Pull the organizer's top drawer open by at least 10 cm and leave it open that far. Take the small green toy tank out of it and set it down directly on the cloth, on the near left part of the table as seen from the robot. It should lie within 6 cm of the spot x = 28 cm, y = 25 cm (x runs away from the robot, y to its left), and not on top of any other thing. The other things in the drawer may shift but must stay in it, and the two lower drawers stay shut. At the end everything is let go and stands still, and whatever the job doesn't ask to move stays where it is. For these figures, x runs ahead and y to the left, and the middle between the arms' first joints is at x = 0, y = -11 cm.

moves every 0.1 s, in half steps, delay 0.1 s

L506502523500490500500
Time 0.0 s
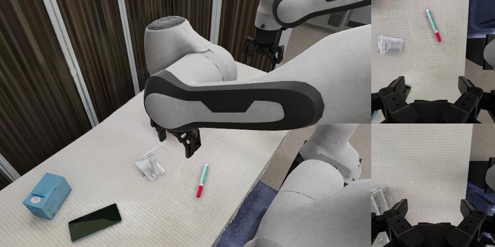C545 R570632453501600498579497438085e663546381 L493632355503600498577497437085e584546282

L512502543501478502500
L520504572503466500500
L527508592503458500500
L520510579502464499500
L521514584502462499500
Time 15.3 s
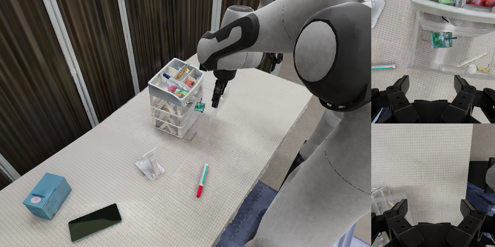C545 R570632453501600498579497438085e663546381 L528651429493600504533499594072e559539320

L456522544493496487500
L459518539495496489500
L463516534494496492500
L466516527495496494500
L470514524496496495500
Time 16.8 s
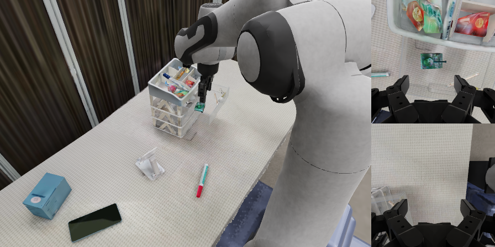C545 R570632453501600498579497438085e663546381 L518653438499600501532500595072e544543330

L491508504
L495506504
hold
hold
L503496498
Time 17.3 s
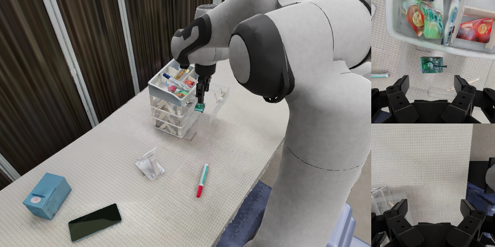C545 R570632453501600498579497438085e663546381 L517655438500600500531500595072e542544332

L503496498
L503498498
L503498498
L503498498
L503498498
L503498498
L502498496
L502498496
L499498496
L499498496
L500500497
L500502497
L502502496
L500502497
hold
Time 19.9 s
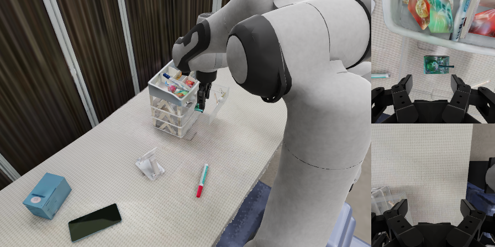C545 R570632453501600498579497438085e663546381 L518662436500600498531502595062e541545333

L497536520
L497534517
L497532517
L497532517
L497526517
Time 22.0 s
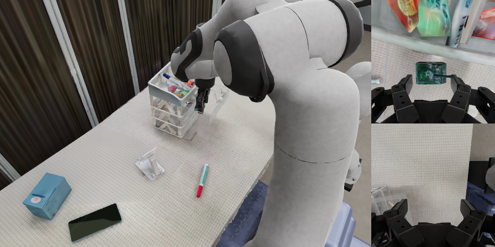C545 R570632453501600498579497438085e663546381 L517668438500600501531499595059e537547336

L500500497497500500474
L500500497499500498483
L502500496499500498488
L500500497499500498488
L500500497499500498488
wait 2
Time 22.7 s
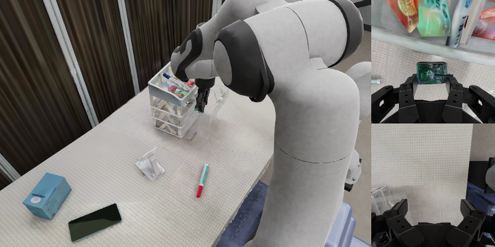C545 R570632453501600498579497438085e663546381 L517668438500600500531500595045e537547336

hold
hold
L503478498
L503458498
L506416498
L508378497
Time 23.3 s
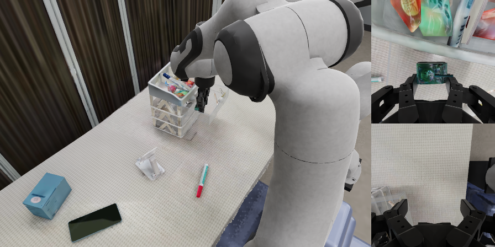C545 R570632453501600498579497438085e663546381 L517666438502600499530501596045e539546335

L496380471502504503490
L485396445504506505490
L477426430502506503490
L467462413502506503490
L458488402502506503490
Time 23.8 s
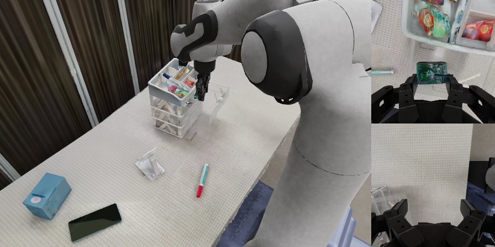C545 R570632453501600498579497438085e663546381 L515648433502600499531500595045e547542327

L455502394502506503490
L467504417502506503490
L467502420504506505490
L466500419506506505490
L460500411507506507490
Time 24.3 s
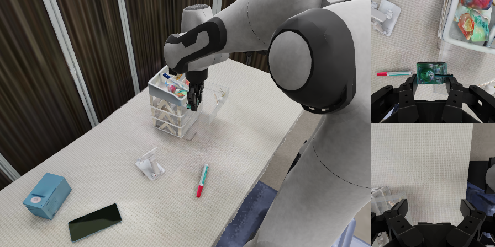C545 R570632453501600498579497438085e663546381 L509650418503600497533502594045e553539320

L466500429507504507490
L463500425507504507490
L462500421507506507490
L457502413507506507490
L464502430507504507490
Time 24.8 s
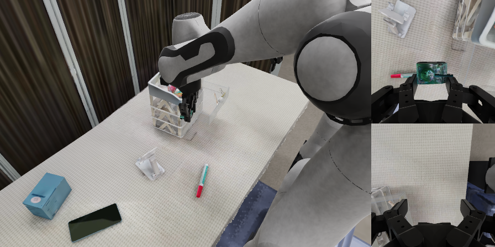C545 R570632453501600498579497438085e663546381 L502651405504600496535502594045e558538315

L463502425509504509490
L464504423509506509490
L458504412507506507490
L466502429507504507490
L464504427507504507490
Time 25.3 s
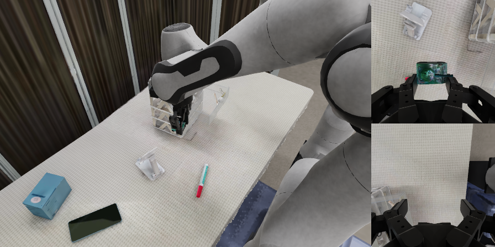C545 R570632453501600498579497438085e663546381 L495652391504600497536502593045e562538310

L463506425507506507490
L461508415506506508490
L468506432506504508490
L467508427507504510490
L464512423507506510490
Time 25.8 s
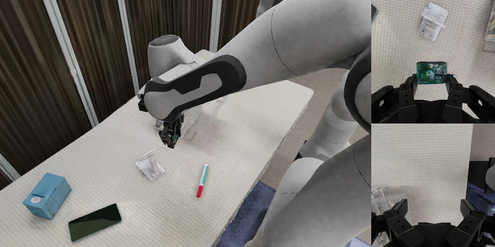C545 R570632453501600498579497438085e663546381 L490654379504600497538501593045e565538307

L460516411507506510490
L467512427504506509490
L469516423504506509490
L468518422503508510490
L464524410503508510490
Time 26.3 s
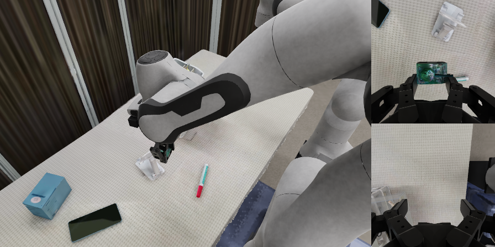C545 R570632453501600498579497438085e663546381 L485657367505600499539499592045e566538305

L470518425503506510490
L472524424503506510490
L474530420501508512490
L473536411501508512490
L480528428501508512490
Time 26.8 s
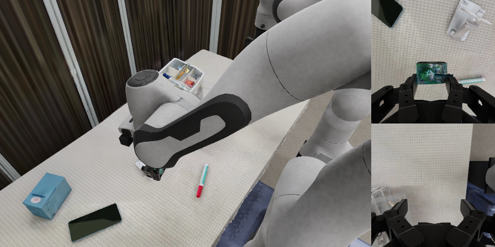C545 R570632453501600498579497438085e663546381 L480662354504600499541499591045e566538303

L484538430501508509490
L490546431501508509490
L489558424501508509490
L490548438501506509490
L495558442500506507490
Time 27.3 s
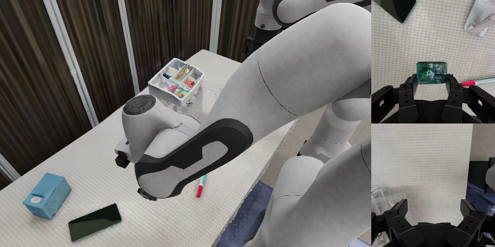C545 R570632453501600498579497438085e663546381 L479670342504600500542498591045e564538303

L499564444499508508490
L504576440499508508490
L502562452500508507490
L503566453500508507490
L500570453500508507490
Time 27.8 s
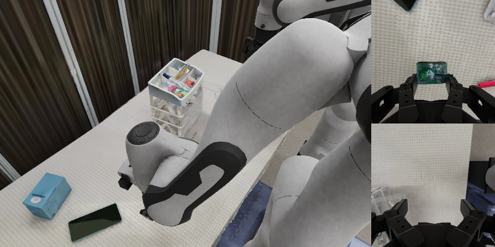C545 R570632453501600498579497438085e663546381 L481681334503600500544499590045e557538305

L501576450500508507490
L501564457500506507490
L499562468499506506490
L496554478500506507490
L494550485500506507490
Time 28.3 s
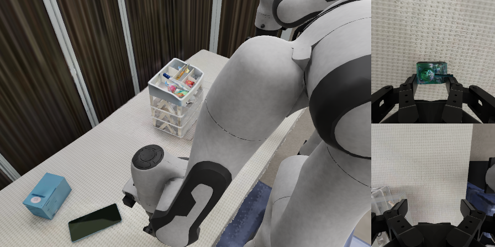C545 R570632453501600498579497438085e663546381 L482693328503600500545499589045e545539308

L494544485502506506490
L494538485501504504490
L492530486502504506490
L489526488502504506490
L489522491502504506490
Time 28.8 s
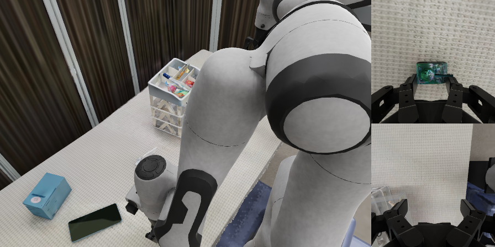C545 R570632453501600498579497438085e663546381 L483700327503600499546499589045e536541311

L489522491502504506490
L487520492502502506490
L487516492502502506490
L487510492502502506490
L485504493503502508490
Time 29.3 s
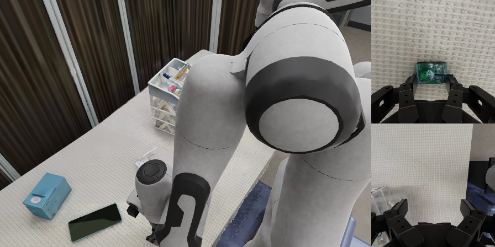C545 R570632453501600498579497438085e663546381 L483703327503600499546499589045e532542312

L485502493503502508490
L488502494502502506490
L489502495502502506490
L492502496
L495500496
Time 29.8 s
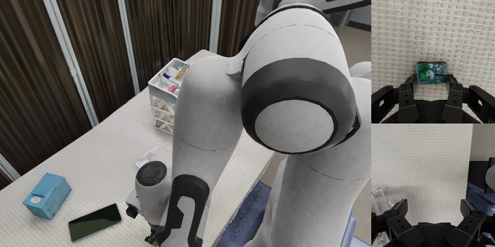C545 R570632453501600498579497438085e663546381 L482703326501600500547500589045e531542312

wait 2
L504500502
L504500502
L504500502
L504500502
L504500502
L504500502
L504500502
L506500501
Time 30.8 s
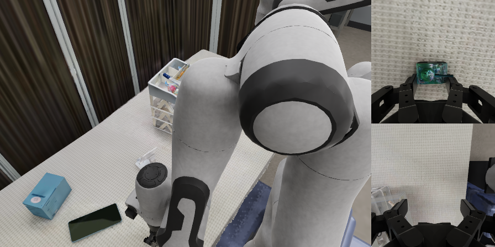C545 R570632453501600498579497438085e663546381 L481703326500600500547500588045e530543312

L504500499
L504500499
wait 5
L504500499500500500530
L504500499500500500530
L503500500500500500530
L496498501500500500521
L488496501500500503513
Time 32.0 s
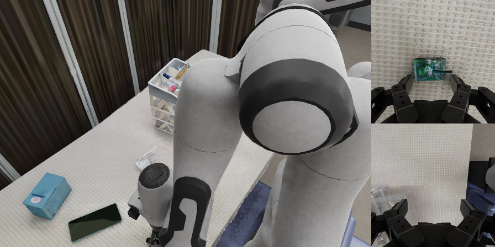C545 R570632453501600498579497438085e663546381 L483704326501600500547500588070e530543312

L487494502500500503505
L487496502
L488496501
L493496500
hold
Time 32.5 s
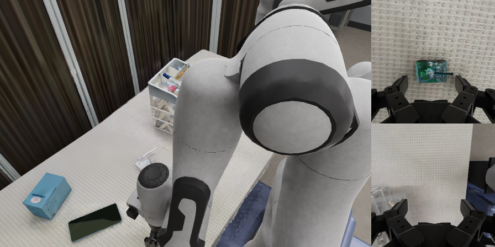C545 R570632453501600498579497438085e663546381 L481703325500600500547500588075e530543312

hold
L502500503
hold
L501484502
L502470499
